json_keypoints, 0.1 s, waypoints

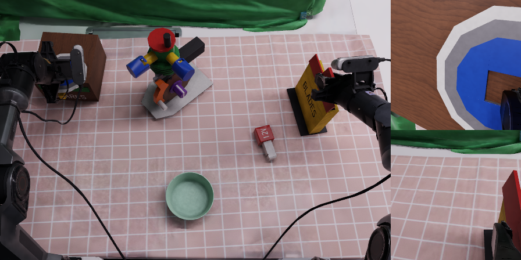R 432 -312 195, 77 25 -59, 22 -97 -11, 29. L 473 339 121, 45 4 -89, -89 -7 -45, 0. Camera 10 -3 912, 37 -1 -93, 1 -100 1
{"right": {"points": [340.0, -341.1, 266.5, 426.5, -287.7, 198.1, 437.5, -335.3, 192.5]}, "left": {"points": [419.9, 334.0, 228.2, 464.6, 338.3, 116.5, 482.4, 339.6, 125.5]}}

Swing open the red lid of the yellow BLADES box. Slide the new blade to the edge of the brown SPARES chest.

{"right": {"points": [335.7, -321.3, 267.6, 422.1, -276.2, 193.5, 438.1, -321.3, 200.5]}, "left": {"points": [414.8, 337.1, 220.8, 456.6, 340.9, 107.9, 474.6, 342.3, 116.4]}}
